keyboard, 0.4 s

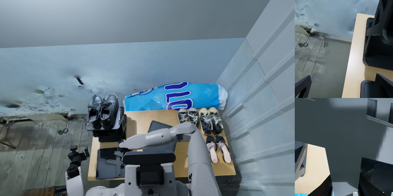R -171 1253 254, 1 99 15, -100 1 0, 33. L -519 1222 232, -17 62 76, 97 -2 23, 89. Camera 1436, -1 87 48, 100 1 0

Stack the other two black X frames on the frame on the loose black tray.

R> a27 f44 s11 q6 x32
